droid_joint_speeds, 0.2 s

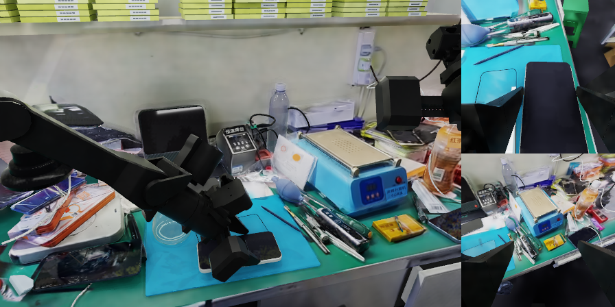R joints 0 70 75 -45 0 -1, 351 -309 293, 76 0 -65, 1 -100 2, 86. L joints -40 117 71 -2 22 23, 346 -62 47, 24 -68 -69, -95 -32 -1, 68. Camera -71 -80 453, 88 10 -46, 12 -99 0

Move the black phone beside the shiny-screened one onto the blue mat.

[0.00, 0.00, 0.00, 0.00, 0.00, 0.00, 0.00, 0.00, 0.13, -0.02, 0.15, 0.00, 0.00, 0.34]
